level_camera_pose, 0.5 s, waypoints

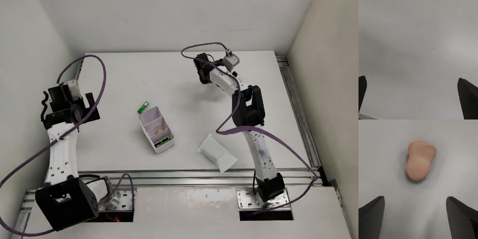R 229 857 722, 75 45 49, 54 1 -84, 63. L -387 751 451, -24 73 64, 95 3 32, 90. Camera 939, -1 86 50, 100 1 0
R557714430575545549554501416063 L403688363476573564595503532090

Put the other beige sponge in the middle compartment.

R559715431579539548552499415063
